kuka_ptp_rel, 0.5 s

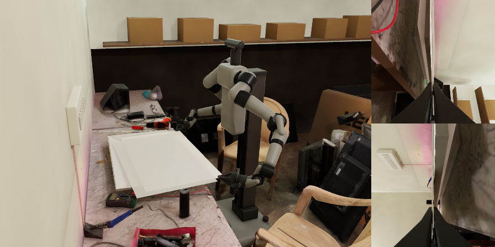R joints 46 22 44 -108 75 71 -55, 259 -281 64, 78 62 0, 0 1 -100, 2. L joints 41 58 30 -82 88 57 -74, 254 403 67, 77 -63 0, 0 0 100, 2. Camera 897 1709 880, -31 -89 -34, -94 33 0

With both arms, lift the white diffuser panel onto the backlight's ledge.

R: PTP_REL {A1 -1.13, A2 -3.27, A3 3.90, A4 -3.07, A5 3.60, A6 5.49, A7 5.78}
R: GRIP(0.0)
L: PTP_REL {A1 2.22, A2 -0.55, A3 5.40, A4 -4.40, A5 4.04, A6 3.64, A7 5.68}
L: GRIP(0.0)
